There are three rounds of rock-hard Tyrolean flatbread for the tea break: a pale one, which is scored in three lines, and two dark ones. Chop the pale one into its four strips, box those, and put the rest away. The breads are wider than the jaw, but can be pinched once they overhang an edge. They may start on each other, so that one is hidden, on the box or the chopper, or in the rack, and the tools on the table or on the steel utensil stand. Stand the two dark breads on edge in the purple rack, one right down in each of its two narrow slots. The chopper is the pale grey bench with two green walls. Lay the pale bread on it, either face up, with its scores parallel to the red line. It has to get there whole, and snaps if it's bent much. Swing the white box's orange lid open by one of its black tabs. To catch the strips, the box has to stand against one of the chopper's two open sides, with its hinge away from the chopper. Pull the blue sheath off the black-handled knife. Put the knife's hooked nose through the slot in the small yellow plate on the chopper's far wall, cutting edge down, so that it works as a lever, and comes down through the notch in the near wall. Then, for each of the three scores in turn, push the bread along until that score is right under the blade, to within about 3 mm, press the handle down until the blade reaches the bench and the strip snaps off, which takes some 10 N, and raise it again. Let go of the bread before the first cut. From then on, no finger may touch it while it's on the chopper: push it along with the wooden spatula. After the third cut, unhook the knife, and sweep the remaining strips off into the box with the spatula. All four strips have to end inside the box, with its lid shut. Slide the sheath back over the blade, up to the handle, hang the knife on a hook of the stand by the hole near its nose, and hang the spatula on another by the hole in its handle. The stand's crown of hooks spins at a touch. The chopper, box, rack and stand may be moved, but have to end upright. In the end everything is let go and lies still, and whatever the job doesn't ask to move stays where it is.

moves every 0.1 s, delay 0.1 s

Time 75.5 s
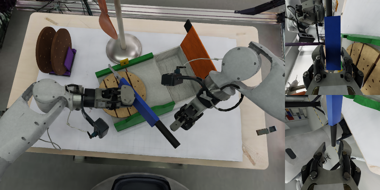C572 R524670284442566451550575542040e611620256 L496678306598520500480597485053e397652239

R495504499498499500500
R494503499
R497503499e495493504
Re497492502
hold
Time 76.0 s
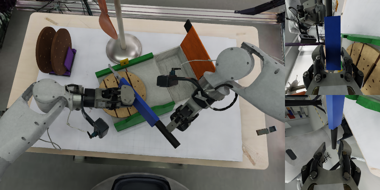C572 R522672284443564449549577541040e609618258 L496678306598520500480597485053e397652239

hold
hold
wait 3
R495506496499499501500
R490512492
R488515489
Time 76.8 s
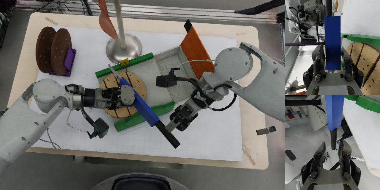C572 R521673283443564449549577541040e608618258 L496678306598520500480597485053e397652239

R490513489499499501500
R493511490e497497502
R497507494e497492502
R498505495
R497505496500499501500
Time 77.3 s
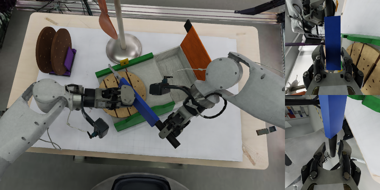C572 R517678280442563448548578541040e607618259 L496678306598520500480597485053e397652239

R496506494
R496507495
R496506494e496496502
R496506494e496494502
R499503496499499500460
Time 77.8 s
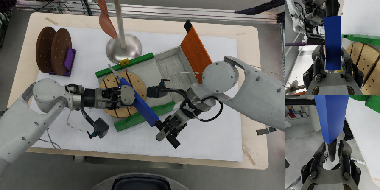C572 R515681278441562448547578541040e606618260 L496678306598520500480597485053e397652239

R500501498499499500460
R500500500500500500473
R500501499500500500487
R500501499500500500487
R500501499500500500487
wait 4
R510500488 L493500508
R520500476 L486500517
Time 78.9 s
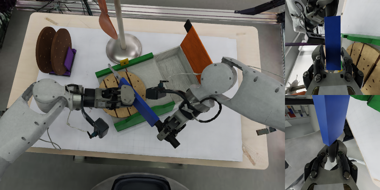C572 R515681277441562448546579541014e607617259 L496678307598520499480597485053e397652239

R522500476 L484500520
R522500476 L484500520
R523500474 L483500521
R522500476 L484500520
R521500476 L484500520
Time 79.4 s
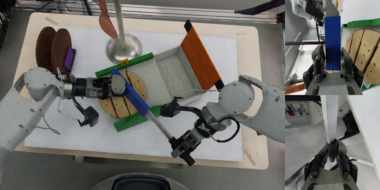C572 R525682264441562447546579541014e618616250 L489678315598520499480597485053e399651244

R522500476 L484500520
R520500478 L484500519
R512499487 L490501511
R510499490 L492502509
R511499489 L492502508
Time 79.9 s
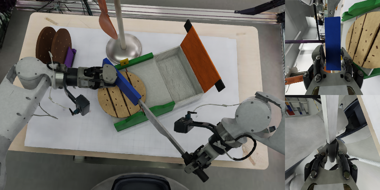C572 R534682254441562447546579541013e627616240 L483677323598520499480597485053e402649248

R510499489 L492502509
R508499491e505495491 L493502508
R507499493e504494493 L495503506
R506499495 L495503505e499493505
R505499496 L496503504e498492505
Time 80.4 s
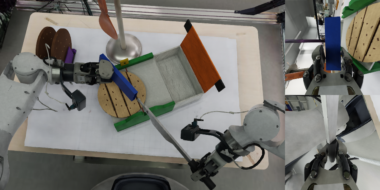C572 R538682249442562447546579541014e630616234 L480677327598519499481597485053e404649251

R505499495 L494504505
R505499495 L494502505
R504499496 L496502503
R502498498 L498502501
L499502500
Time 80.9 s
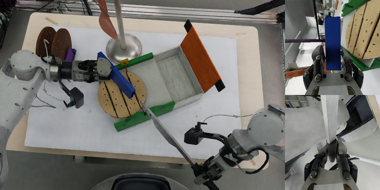C572 R540682247442562447546579541014e632616231 L478677328598520499480597485053e404646253

hold
L499502501
L499502501
L499502500
L499502500
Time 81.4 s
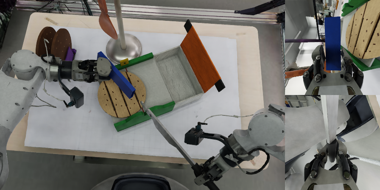C572 R540682247442562447546579541014e631615232 L478677329598520499480597485053e403646253

L499502500
L499502500
L499502500
L499502499
L499502499
hold
L499502500
L499502500
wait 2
R489497511500503496490 L492505496495497502490
R479494521499505492490 L486508491491494504490
R474493526500505491490 L483509487491494505490
R484496517501503495490 L490505491495497503490
R483495517501503495490 L490505492494497503490
R478493522499506492490 L487506490491495503490
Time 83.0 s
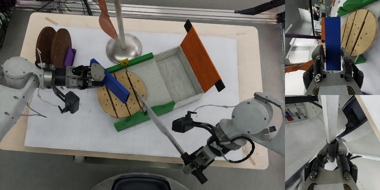C572 R532679255445567450558574535014e625611241 L472680325596526504476593472053e397645247

R473491526499506492490 L483508488491494504490
R484495518500504495490 L490505492495496503490
R483499518500504495490 L490505491494496503490
R477500523498505492490 L486507489491495504490
R472500526497505491490 L482509487490494505490
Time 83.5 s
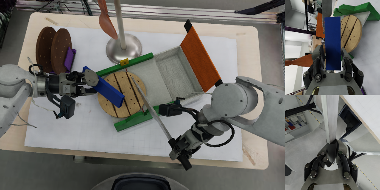C572 R522677265449572453569567527014e615608251 L466684320594533509473586457053e391642240

R473505526497506491490 L482510486490494504490
R474510526497506491490 L481512484490495504490
R474512525496505491490 L480514484490495505490
R483507516498503494490e476507513 L488508491494497503490
R493503506e492505504 L486510488493497503490
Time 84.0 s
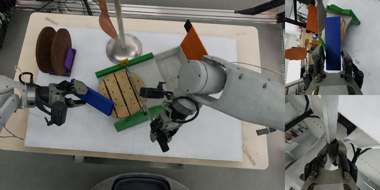C572 R509680277457577453581556516014e598607263 L457689314590542511472575440053e385637233

R498500501 L480515483490496503490
L477519482489496504490
L482520479487495505490
L484520477485493507490
L492519476484492508490
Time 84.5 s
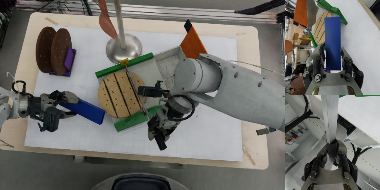C572 R509680277457577453582555516014e596608264 L447697306586551510473560425053e382632228

L500516477485492507490
L504515476485493507490
L504514477485493507490
L505513478485493507490
L504514478485492507490
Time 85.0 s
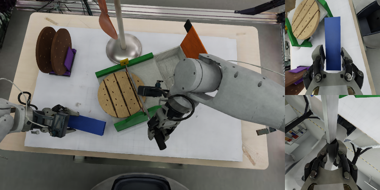C572 R508680278457577453582555515014e596608264 L447706294576565506479533408053e379628224

L504514478486492507490
Re498494500 L504513479487493506490
Re497493500 L503507486492496504490
R502501501 L502507491494498503490e500496504
L501508492494497503490e500497505
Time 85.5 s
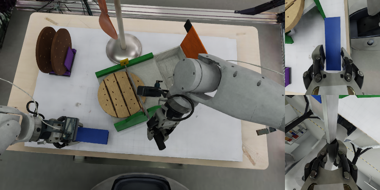C572 R508680277457577453582556515014e595606264 L448712286568573500489511401053e378626222

L501509492494498503490
L501506495497499502490
L502505498
L501506499
L501508499
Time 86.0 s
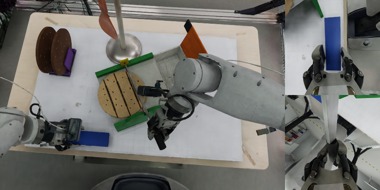C572 R508680278457577453582555516014e595606264 L449715283566575498491504400053e379626223

L500508500499499500490
L500507500e501499506
L500505500e500497505
hold
L500499501500500500520
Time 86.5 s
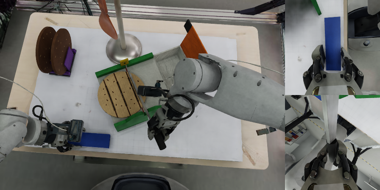C572 R508680278457577453582555516014e595606264 L449719283566575497492503400053e379627225

L500499501500500499520
L500500500500500499517
hold
hold
hold
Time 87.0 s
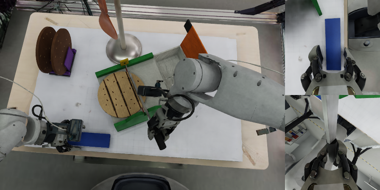C572 R508680278457577453582555516014e595606264 L449718283566575497492503400070e379627225

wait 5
R500500502501501501490 L501485506500498498500
R499500503 L503471511501495496500
L502476511502496497500
L505484517501493494475
L508485526501488489475
L508484532502486488483
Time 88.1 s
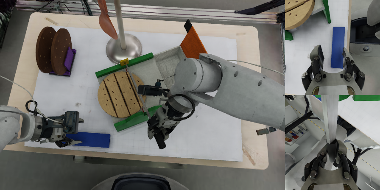C572 R508680278456577454582556515014e596606264 L451709289573568505503504400056e378624224

L508485530501486488500
L508486528501487489500
L506489523501489491500
L506491518501491492500
L504495510500495495500
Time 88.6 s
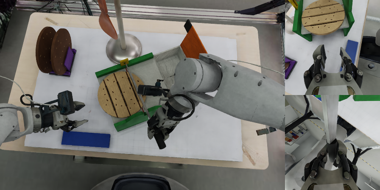C572 R508680278456577454582556515014e596606264 L455702303581553524527503404046e379627225

L503496508500496496500
L503494510500495496500
L503494510500496496500
L502495508501497497500
L502496508501497497500
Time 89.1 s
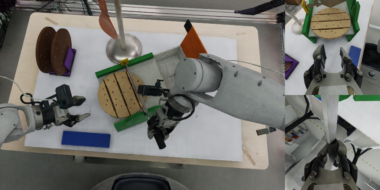C572 R508680278456577454582556515014e596606264 L456700308583547531535501406046e380629225

L503496507500497497500
Re499495499 L503496507500497497500
Re499494499 L502496507500497498500
R502501501 L501498504
L501499501
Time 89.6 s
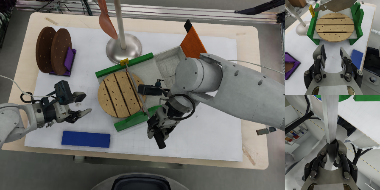C572 R508680278455577454581556515014e595605264 L457698311583543535539500408046e380630225

hold
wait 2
R499502499 L503487510502497497500
R499503499 L505475519503495495500
R499503500499499500490 L505472522504495496500
R499503501 L505471522504495496500
